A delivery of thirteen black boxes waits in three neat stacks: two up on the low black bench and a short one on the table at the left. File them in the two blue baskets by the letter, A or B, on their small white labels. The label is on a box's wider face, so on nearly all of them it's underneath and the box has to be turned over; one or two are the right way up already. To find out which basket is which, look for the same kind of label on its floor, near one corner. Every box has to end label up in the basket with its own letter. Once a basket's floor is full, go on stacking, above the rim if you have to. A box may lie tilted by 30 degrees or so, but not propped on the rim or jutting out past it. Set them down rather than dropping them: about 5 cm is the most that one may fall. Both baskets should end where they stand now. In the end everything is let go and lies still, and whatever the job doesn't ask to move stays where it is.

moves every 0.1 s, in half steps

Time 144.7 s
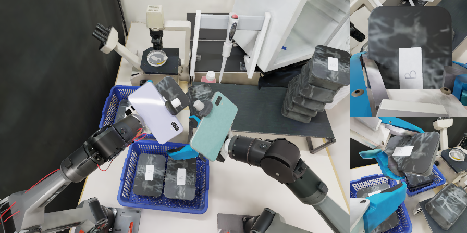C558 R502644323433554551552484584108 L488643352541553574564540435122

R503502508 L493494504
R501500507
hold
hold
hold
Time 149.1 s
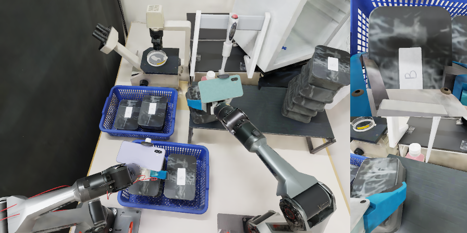C558 R528679382484559579598501520108 L472707314519589541598484489121

R503500511 L504498507
R503498506 L506498506
R503496506 L506498506
R503498506 L504498504
R501498504 L503498503
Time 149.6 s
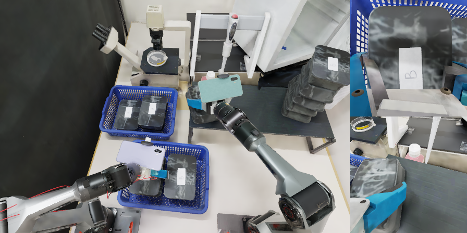C558 R528679383484559579598500520108 L472707314520589541598483489121

hold
hold
hold
hold
R500498500501498501470 L501500501500500500514
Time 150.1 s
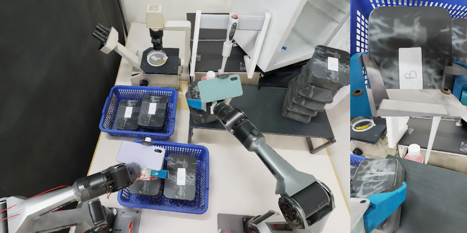C558 R528679383484559579598499520103 L472707314520589541598483489122

R500498500501498501470 L500500500500500500507
R500500500500500500482 L500500500500500500505
R501506496497500500486
R500506494497500500486
R501506496499500499486
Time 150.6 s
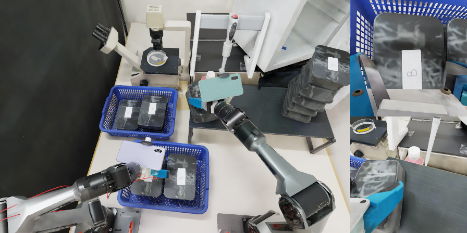C558 R528678384483557580598500521093 L473707314521589542598482489126

R501506496
R501506496
R501504496
R500504497
R500504497
R501504496
R503504497
R503504497
R503504497
R503504497
R503504500
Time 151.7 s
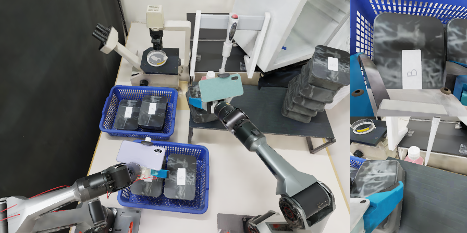C558 R528678384484557580598500520093 L473707314521589542598482489126

R501504499
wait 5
R501492499 L500488500
R501482499 L501476501
R496452479496504516490 L502432524506504494500
R485424461492506531490 L503394545514506489500
R464412445488508558490 L492366568525508488500
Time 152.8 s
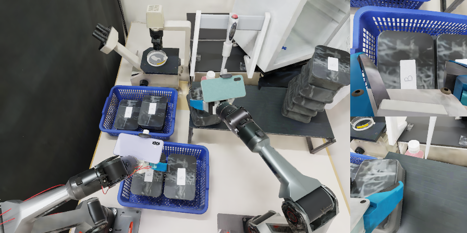C558 R528677378482563576598507517093 L473695320524586546597479488126

R447402445488512578490 L484356579535506490500
R440396453488516589490 L468354581538500490500
R442398457488518592490 L461352580538496487500
R447404457484518591490 L477370564525486469500
R450404457481516591490 L502390544512480450500
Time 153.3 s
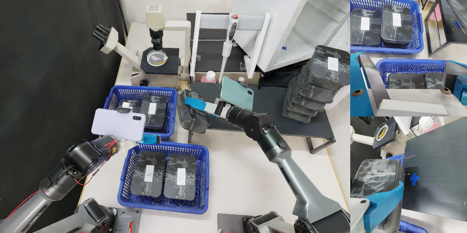C558 R518666364457559568580560500093 L467667336531570565595470488126

R451400455478514588490 L544422524494476429500
R451398455475512588490 L572442515481476417500
R453396454474510589490 L577440516476476410500
R454396455474510589490 L572432518474474407500
R459394457473508588490 L562424514471476407500
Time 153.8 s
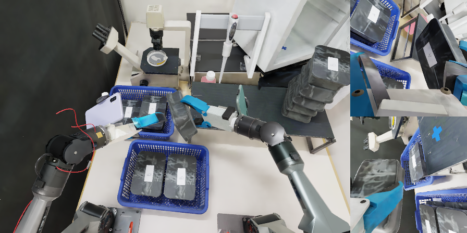C558 R508656352433545559541589478093 L476656339551557565568427510126

R466396461473508585490 L554418505469478408500
R477408472478506571490 L552414507467484408500
R486420483485504555490 L551418508465488410500
R497438497495504534490 L550436509474494430500
R504448507502506518490 L547458512481496451500
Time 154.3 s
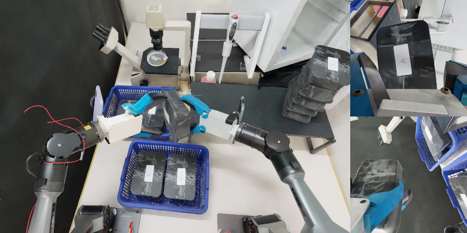C558 R501646345419525554502592460092 L487639340571531563512406533126

R509456511504506510490 L531480514487496473500
R510460513506508508490 L514490514493496485500
R510460513506508508490 L506494511494496492500
R509462514506508508490 L503498508496498493500
R509468514504506507490 L503498508496498493500
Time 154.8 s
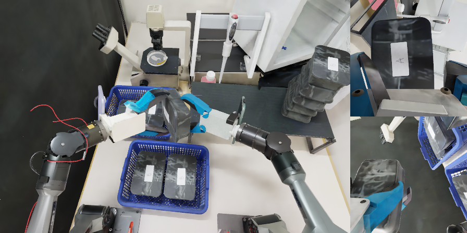C558 R501644344419523554500592461092 L490638341572528563505407536126

R507476513503506506490 L503500508497498494500
R507482510 L503500508
R504490507 L500498506
R501496504 L501498501
hold
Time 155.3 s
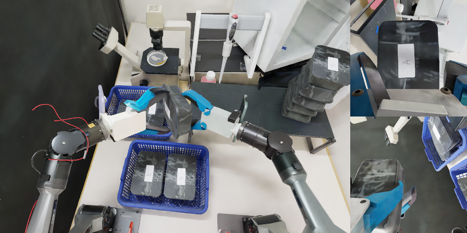C558 R502641346420521556497593462092 L490638342572527563503407537126

hold
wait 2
L511504503500502500500
L521506507500504500500
L534506511501504499500
L540508514501504499500
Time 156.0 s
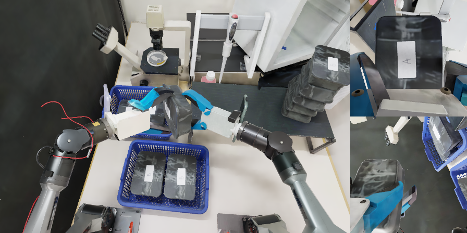C558 R502641346420520556497593462092 L494638343574527561503407537127

L537506514
L530506512
L516504510
L506504506
hold
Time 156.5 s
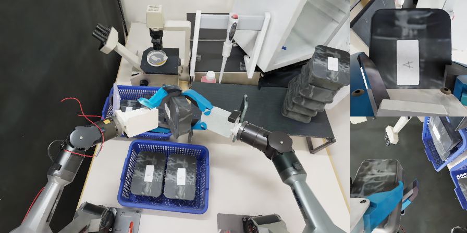C558 R502641346420520556497593462092 L499640345575527561502408538127

hold
L499500501503500503475
L499500501503500503475
L499502499501502504482
L499502499501502504483
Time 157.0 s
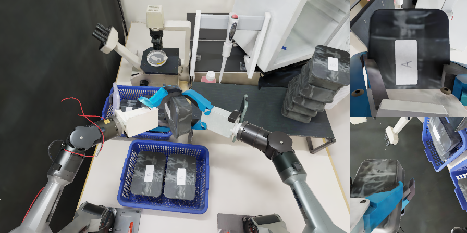C558 R502641346420521556497593462092 L499639345575526561502407538120

L499502499503502503483
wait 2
L500502497
L500502497
L501502496
L500502497
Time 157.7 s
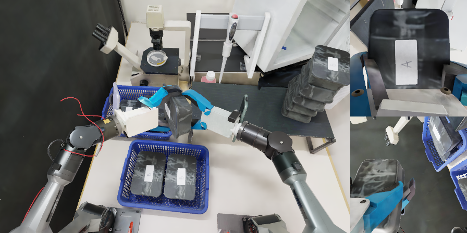C558 R502641346420520556497593462092 L499639345575526561502407538120

L501502499
L501504499
L501504499
L501504499
hold
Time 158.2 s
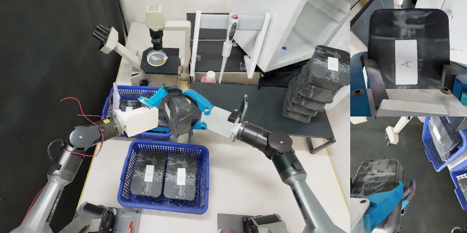C558 R502641346420520556497593463092 L499639345575526561502407538120

R500500500500500500517
R500500500500500500517
R500500500500500500511
L500494503493496493490
L500494503493496493490
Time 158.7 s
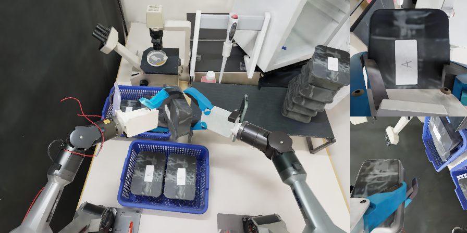C558 R502641346420520557497593462108 L499641345575527560506406535120

L500494503494496494490
R511502500 L501494501496496496490
R523504503500500497500 L501494501
R538498484517494483500 L494494500506500506490
R543492461531488469500 L484492502513502513490
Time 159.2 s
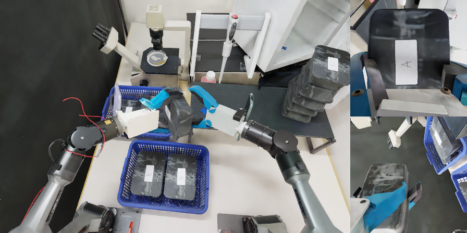C558 R507639347421520558498594466108 L499642344574529560506407537120

R529492439549480450500 L480494503533510535490
R511494426560476436500 L482494504549516553490
R498500428566474430500 L482494510561520569490
R497506435566476427500 L483496514566522576490
R492516445564474426500 L482496516567524577490
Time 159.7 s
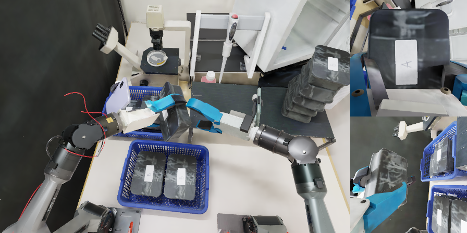C558 R509635334422528557540591509108 L496642345569538561546411502120

R492522453561474426500 L479496519566526579490
R491530469560472427500 L478496520564526580490
R491534483559472429500 L476494519564528580490
R489536492557470430500 L475494520563528581490
R486536497556468432500 L475492523562530583490
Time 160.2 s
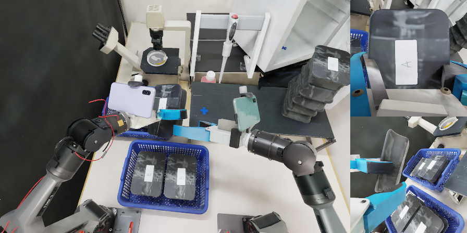C558 R506638326425540553566557549108 L493644347561547564578450462120

R489534500557466433500 L475488526562530583490
R490532502560464433500 L473486527560532584490
R493532504557464436500 L475482529557530584490
R494528503557464439500 L475480529556528583490
R497520506548472451500 L478480526546522567490
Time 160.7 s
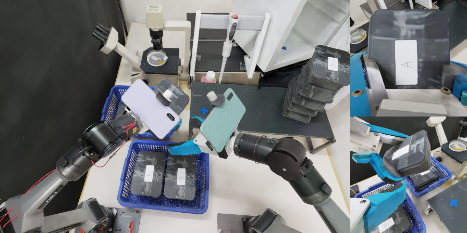C558 R502642323430551551559501581108 L489645350546555570574520435120

R500520508536480460500 L480480523537516553490
R503518511521488473500 L486478517523510531490
R507516513513494481500 L490478513516506515490
R507516510507498487500 L493478510510502507490
R506514508506498491500 L496480510510502504490
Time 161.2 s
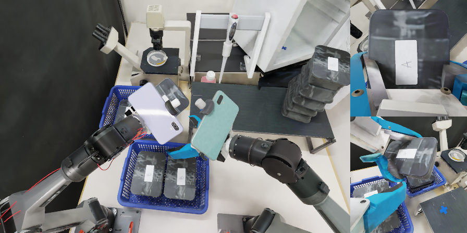C558 R501643323432553551553486584108 L488645351541555572565538434120

R504514510506500491500 L496480510510502504490
R504512510504498493500 L496480510509502503490
R504512510504500493500 L499482507509502503490
R504510507 L500484506506502500490
R500508503 L500488503
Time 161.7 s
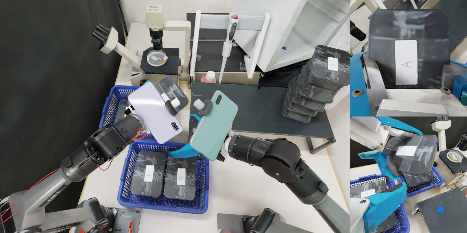C558 R502644324434553553552482584108 L487644352541554574564541435120

R501506501 L501492501
R500504500 L501496499
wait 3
R520496511499508501500 L492508506496494499490
R541490524499514501500 L485516513490490499490
R582480544499530501500 L468538530483480497490
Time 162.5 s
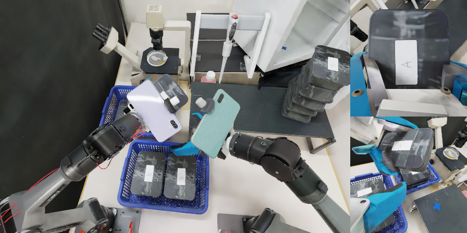C558 R506645327437555556556482581108 L486643354540553575566540436120

R615468557500540500500 L455560543472474497490
R635454562503548503500 L444584554465466496490
R646448565504552504500 L437592559460464495490
R648448564506554503500 L434596559459464493490
R648450561506554503500 L431596559460464492490
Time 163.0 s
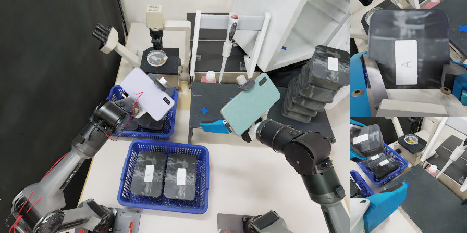C558 R531639340458555573578481559108 L475655365527566570580525446120

R648450558507554504500 L431596556462466490490
R649454559507554504500 L430596554462466488490
R650458558506554503500 L431596553463468486490
R649458554504552504500 L431596553463468483490
R652458551504550504500 L433596552464468479490
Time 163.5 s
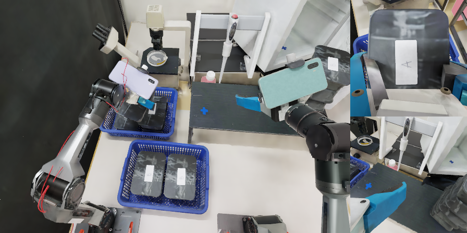C558 R566630355493550586596480520108 L458674380516580558594505466120

R655460548506550506500 L433594552467468476490
R653462544506548508500 L433596549469470475490
R653462541507546510500 L434598547470472473490
R655460539510544513500 L449588532473480479490
R655462537510542515500 L465578516476486485490
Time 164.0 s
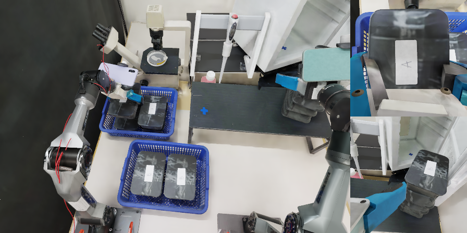C558 R600624364521548585598485484108 L443692392518586547598487487120

R653466535511540517500 L484554499483494492490
R650468532514538520500 L500536492487498493490
R619476524513528518500 L506520489491500494490
R589480518513520515500 L507516487493500496490
R544484507509510508500 L507514487493500496490
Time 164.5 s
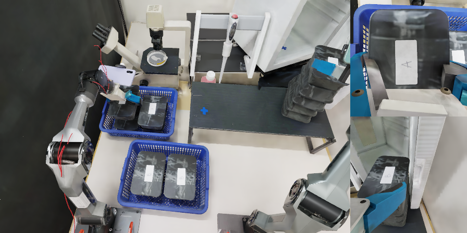C558 R627622371535547581592497462108 L442696392519588544598484489120

R514484500506504506500 L506514486493498496490
R499482499 L504514487493498496490
R494482497 L504514487493498496490
R494484497 L504512487491498497490
R496488496 L504512487493500499490
